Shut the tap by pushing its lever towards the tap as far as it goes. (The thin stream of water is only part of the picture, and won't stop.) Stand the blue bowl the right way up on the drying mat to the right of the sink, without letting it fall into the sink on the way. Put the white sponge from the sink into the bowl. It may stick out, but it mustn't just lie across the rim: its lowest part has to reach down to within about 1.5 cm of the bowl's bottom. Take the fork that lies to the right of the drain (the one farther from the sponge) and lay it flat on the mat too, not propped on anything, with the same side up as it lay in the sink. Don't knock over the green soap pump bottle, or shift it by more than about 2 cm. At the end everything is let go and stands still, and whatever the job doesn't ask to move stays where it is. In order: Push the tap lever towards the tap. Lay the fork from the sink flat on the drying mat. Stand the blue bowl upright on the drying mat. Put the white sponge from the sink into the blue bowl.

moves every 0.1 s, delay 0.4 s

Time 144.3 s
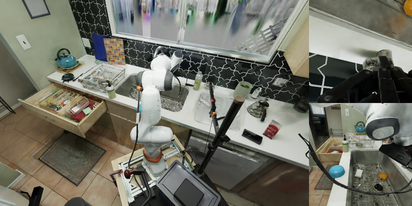C544 R543697561491582556400495492000e504618417

R488494533506498496500
R484493527505498496500
R488494519504500496500
R492496515503501496500
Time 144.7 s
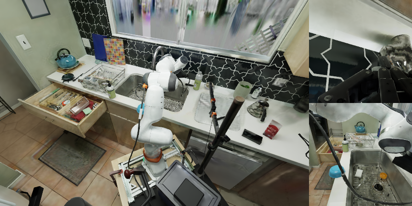C544 R549701575487575565401496486000e509627428

R493496512502501497500
R492496512502501497500
R491496512501501497500
R490497512501501497500
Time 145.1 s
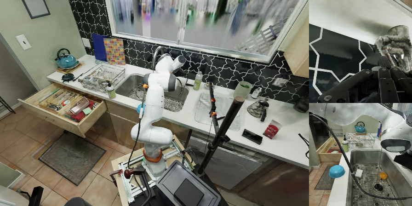C544 R544701580486573567401497483000e509630431

R490498511501501496500
R489498512501501496500
R486498513501501496500
R483498514501500496500
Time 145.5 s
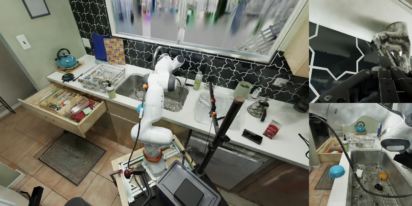C544 R542700582486572568401496484000e509631432

R483497514501500497500
R483497513501500497500
R482497512
R482497510501499497500
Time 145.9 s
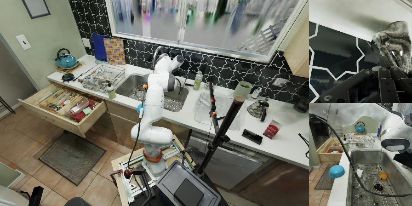C544 R543700583488573568401497485000e508631432

R482497509501499497500
R482498508
R482498508
R482498508
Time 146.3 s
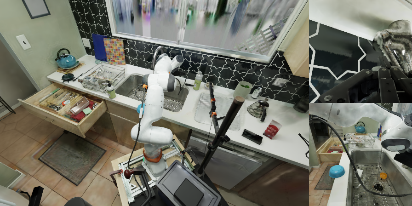C544 R543700584488572568401498485000e508632433

R482498508
R492496499
R502494490
R512495477500497498500
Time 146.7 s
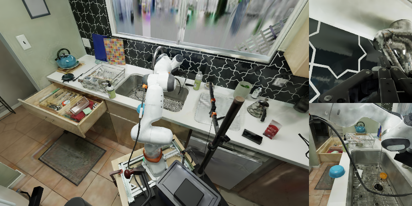C544 R543700584489573568401499485000e508632433

R522496465499496497500
R520508453495490494500
R513519446492486491500
R499536439487479486500
R489550434484474482500
R483561430482472478500
R481565429481471475500
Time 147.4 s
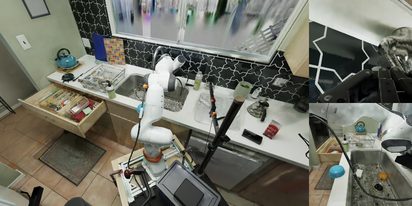C544 R548702578488575565402502479000e509630431

R480566429481471473500
R481564429481471471500
R484561432482473470524
R486558434483475470524
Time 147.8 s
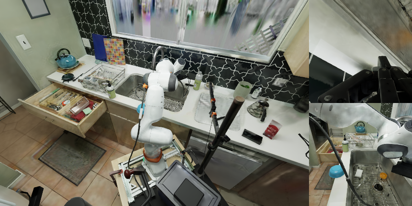C544 R543721563488587547412513454000e508627429

R487556436482477471540
R487556439481479472531
R486556445479480473522
R486557451476482474514
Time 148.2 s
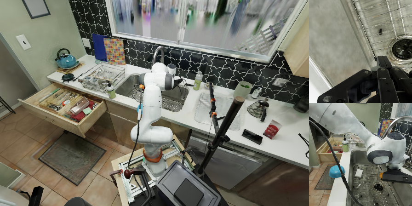C544 R535743546503597526434522428012e501627429

R486548462472485477505
R487539474469487479500
R493522491471490482500
R498510504474492485500
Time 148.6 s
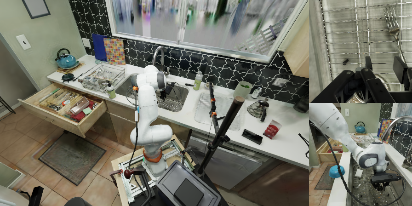C544 R528761529526596506458517411043e489631432

R505502509483495490500
R509499510491496494500
R512498507495497497500
R512496504497497498500
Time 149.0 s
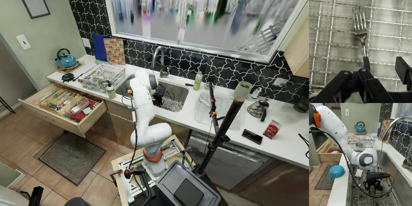C544 R520772520543588480469494405043e480641438

R512494502498497499500
R512494501498497499500
R510495500
R506496499
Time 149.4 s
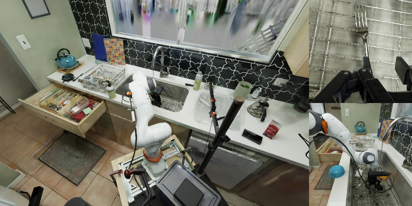C544 R519774522547585475470489405043e477648442

R502498499
R499499499
R498499499
R497499499
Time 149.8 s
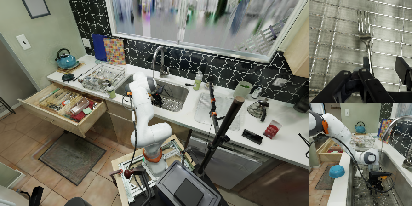C544 R522772523548584475472487405043e478648442

R497499499
R497499499
R498499499
R498499499
R499499499
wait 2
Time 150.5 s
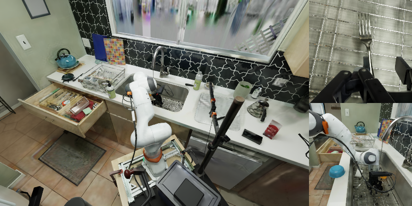C544 R522772523549584475472487405043e478648442

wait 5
R502508501
R504515504
R504515504
R505521505
R504523507
R503524509
R503524511
R502523512
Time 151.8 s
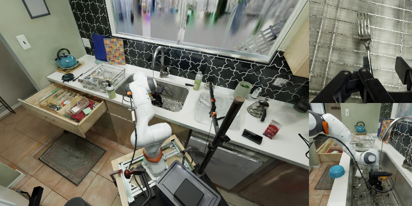C544 R523774522549583474472486405043e478649443

R502522512503501501500
R501519512503501501500
R501519511503501501500
R500519511503501501500
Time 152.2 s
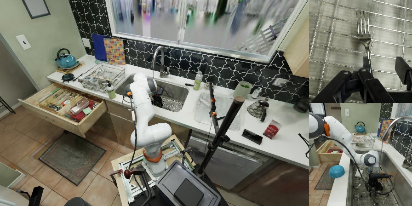C544 R523777522549583473472485405043e478651443

R500518511503501501500
R500516510503501501500
R500514510503501501500
R500512510502501501500
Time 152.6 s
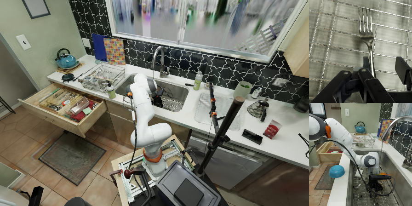C544 R524780522549583473473486405043e478653444

R500511510502501501460
R500511510502501501460
R501510508502501501460
R501508506502501501469
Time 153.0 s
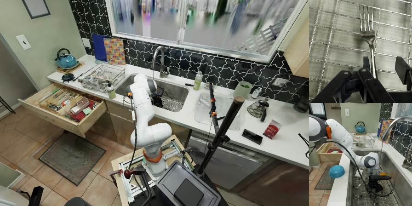C544 R523781522549583474473486405042e479654445

R500505503501501501479
R498502501501501501487
R498502499500500501488
R498502498500500501488
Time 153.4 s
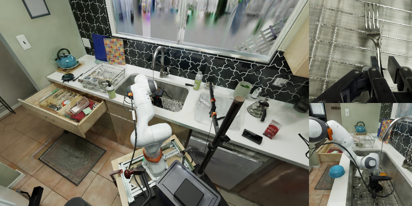C544 R524783524549584475472487405014e479655446

R498502498500500500488
R498502498
R498502498
R498502498
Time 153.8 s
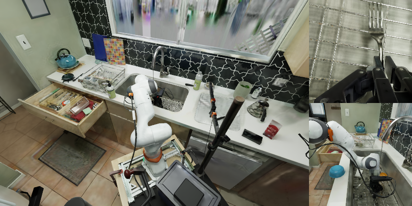C544 R524783525548584475472488405013e479654445

R498502498
R498502498
R498502498
R498502498
R498502498
R498502498
R498502498
R498502498
R498502498
R499489498
R499476498
R506454493502499496490
R512433488504497492490
R524415477506496486490
R532407467507495482490
R537407458508496482490
R539412453508497484490
R543418451507500487490
R546422451507502490490
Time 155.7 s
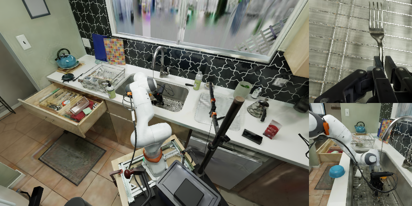C544 R529766526557580481474496404013e477645440

R553429453506504494490
R558434455506506497490
R564444457505508501490
R568451459504509503490
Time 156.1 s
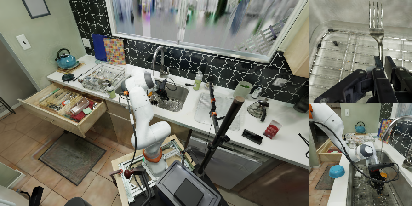C544 R542742517570570488475509404013e477630428

R573462461503509506490
R577470462502509509490
R578479462502510511490
R578486463502511513490
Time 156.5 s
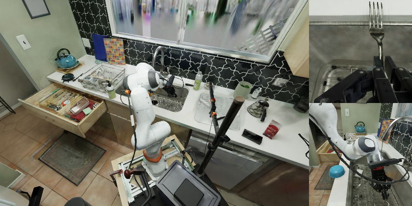C544 R561725508571569486466516407013e484620420

R577490466501514514490
R578493469499516513490
R579497474497519512490
R580501478495522511490
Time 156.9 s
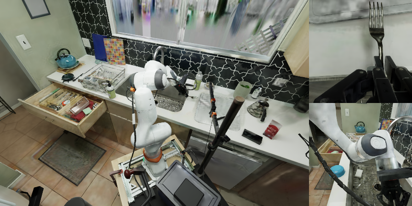C544 R586719498562576480453515413013e494617418

R572505485493520509490
R565507490492518508490
R548513494493512505490
R534516495494507504490
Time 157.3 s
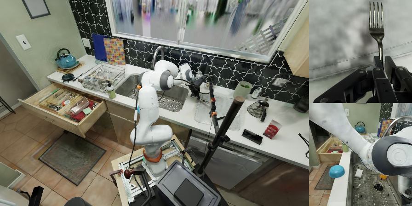C544 R613718487543585469431509428013e508623424

R520516495495503502490
R512513494496501502490
R506503495497500501490
R503498496
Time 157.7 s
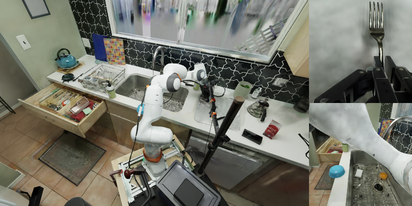C544 R627724484534586461421503438013e517633431

R503498496
R503498496
R503498496
R503498496
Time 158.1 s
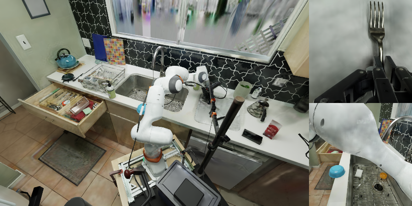C544 R629728483533585459421501439013e520638434

R503498496
R503498496
R503498496
R502498496
R500498497
R499498498
R499498498
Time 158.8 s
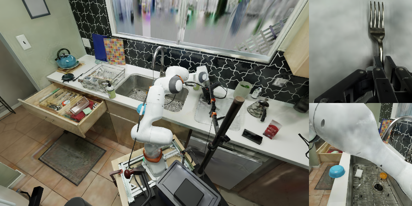C544 R630727483533585458421501439013e521638434

R499498499
R499498499500500501517
R499498500500500501517
R498498500500500500517
